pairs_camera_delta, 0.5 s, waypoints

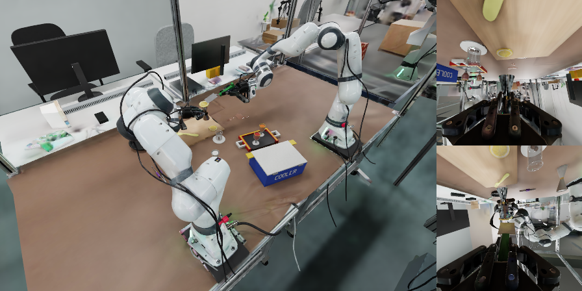R 29 -332 1327, -89 32 -33, 46 57 -69, 20. L -86 -216 1363, 83 -10 55, -48 -63 61, 21. Camera 964, 0 -72 -70

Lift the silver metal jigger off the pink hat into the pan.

R: position x=-2 y=+0 z=-1 rotation rx=+0.1 ry=+0.3 rz=+0.2 grip=-20 | L: position x=+9 y=-23 z=+12 rotation rx=-1.3 ry=+0.5 rz=-1.5 grip=-21
